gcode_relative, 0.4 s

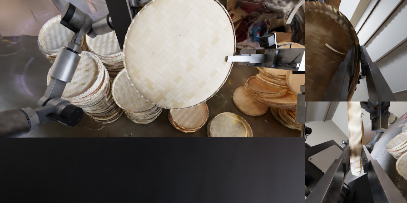R 383 -175 708, -13 98 13, 70 18 -69, 18. L 451 -38 803, -39 -75 53, 60 23 77, 9. Base. Camera 145 0 961, 45 0 -89, 0 -100 0

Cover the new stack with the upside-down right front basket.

T1 G91 G1 X-7.5 Y2.3 Z17.1 A0.1 B27.4 C0.4 S0.0
T2 G91 G1 X27.8 Y2.6 Z-24.3 A0.3 B27.4 C0.5 S0.0
